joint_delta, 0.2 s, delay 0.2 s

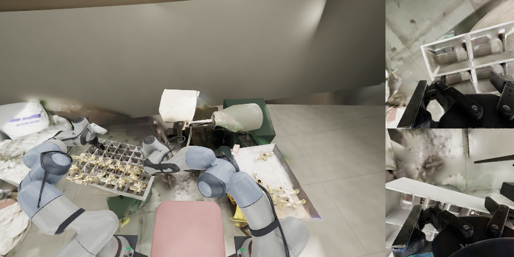R joints 36 66 22 -64 -21 127 -36, 486 233 542, -3 5 -100, -100 -7 2, 88. L joints -126 -64 144 -77 45 129 -149, 655 698 540, 3 4 -100, -44 -90 -5, 87. Camera -77 -28 1672, 64 0 -77, 1 -100 1

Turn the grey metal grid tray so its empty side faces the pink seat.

R506480499473519510555500 L491489491518511499539499
